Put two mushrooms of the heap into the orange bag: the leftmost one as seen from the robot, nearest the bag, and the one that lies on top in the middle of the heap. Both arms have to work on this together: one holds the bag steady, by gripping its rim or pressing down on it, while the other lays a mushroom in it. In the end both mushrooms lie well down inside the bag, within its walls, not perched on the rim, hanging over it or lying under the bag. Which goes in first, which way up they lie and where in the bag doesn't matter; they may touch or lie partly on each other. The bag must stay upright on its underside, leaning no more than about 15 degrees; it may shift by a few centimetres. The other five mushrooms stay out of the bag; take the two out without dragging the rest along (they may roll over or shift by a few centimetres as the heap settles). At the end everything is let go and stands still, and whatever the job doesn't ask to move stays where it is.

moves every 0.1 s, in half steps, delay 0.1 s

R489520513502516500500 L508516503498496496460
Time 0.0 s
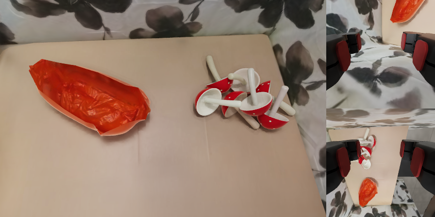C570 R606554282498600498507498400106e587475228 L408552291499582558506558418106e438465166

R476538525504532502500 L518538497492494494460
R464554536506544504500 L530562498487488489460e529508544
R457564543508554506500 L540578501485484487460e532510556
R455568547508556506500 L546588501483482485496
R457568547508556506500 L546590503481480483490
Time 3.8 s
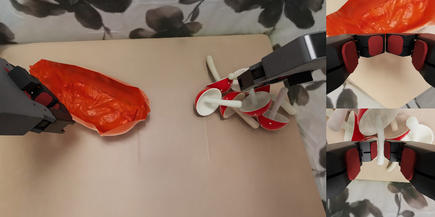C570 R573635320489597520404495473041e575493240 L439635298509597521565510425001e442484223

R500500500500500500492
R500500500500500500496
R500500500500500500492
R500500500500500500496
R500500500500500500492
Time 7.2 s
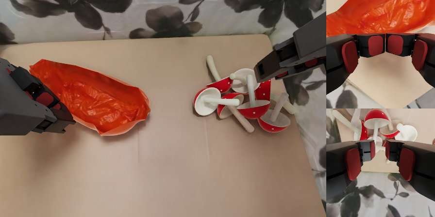C570 R575613316492598520402496481055e575485230 L439636298509597521565511425001e442485224

R516544497498522494540 L500500500
R512534497500516496523
R506518500500508498506e502502502
R500504502e510494503
R502500502
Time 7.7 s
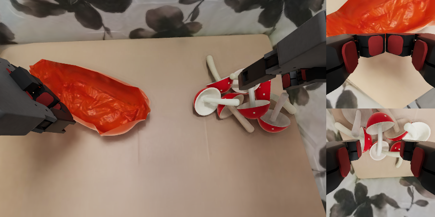C570 R578622315499598519400500496106e569490231 L439636298509597521565511425001e442485224

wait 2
L500498500
R500512502500498500495
R498526504500498498495
R498534506502496498492
R500538506502496500492e505508514
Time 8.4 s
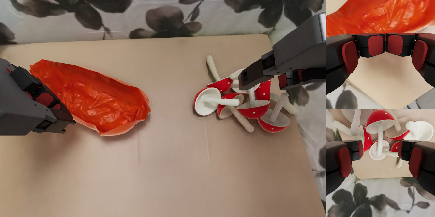C570 R578625317499598520400500494094e570491233 L439636298509597521565511425001e442485224

R499538508500498500492e509510519
R499538510500500500492
R499540508500500500492
R499538508500500500492 L500502500
R500534506500500500492
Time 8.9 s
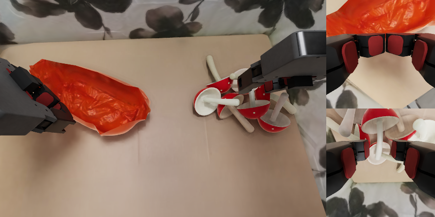C570 R577636319499598520400500493071e570494237 L439636298509597521565511425001e442485224

R500532504500500500492
R500532502498500500492
R500528504500498500492
R500520504500500500492
R500512506500500500492
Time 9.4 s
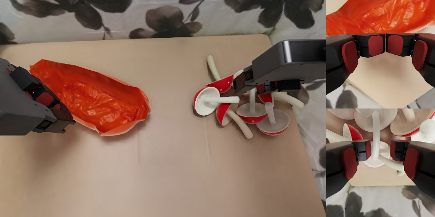C570 R577644320499598520400500493044e570499240 L439636298509597521565511425001e442485224

R500508500500500500492
R500502500500500500492
R500500500500500500493
R500498500500500500492
R500498500500500500495
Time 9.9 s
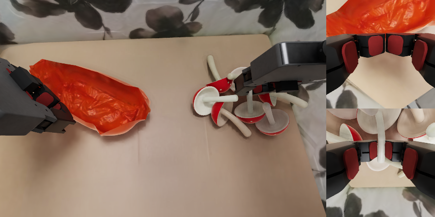C570 R577645320499598520400500492020e570500241 L439636298509597521565511425001e442485224

R500500500500500500492
R500500500500500500496
R500500500500500500495
R500500500500500500496
hold
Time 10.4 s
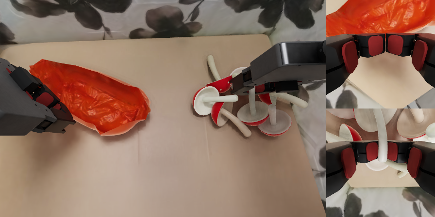C570 R577645320499598520400500493002e570500241 L439636298509597521565511425001e442485224

hold
R498480498
R494460494
R493440492
R493428490500500500506
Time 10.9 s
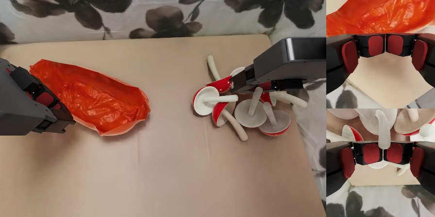C570 R576639319499598520400500493000e570497239 L439636298509597521565511425001e442485224

R491414487
R489402485
R491414487
R495432490
R498464496
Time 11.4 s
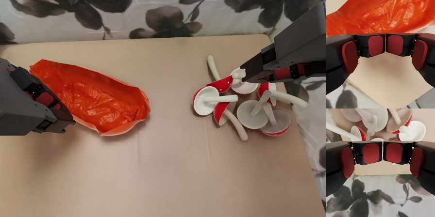C570 R574617316499598520400500493000e570488230 L439636298509597521565511425001e442485224

R500492498 L500502500
hold
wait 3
R510496493494504504540
R519494485488508507540
R530494476481512509540 L500498500
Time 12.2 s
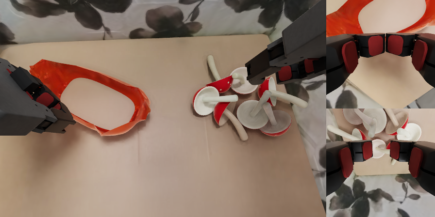C570 R575614314497599517400498495036e573487231 L439636298509597521565510425001e442485224

R534492472477514511540
R532492474477512509540
R527494478482510507525e523530544
R515498489492506505508e501520522
R502502496
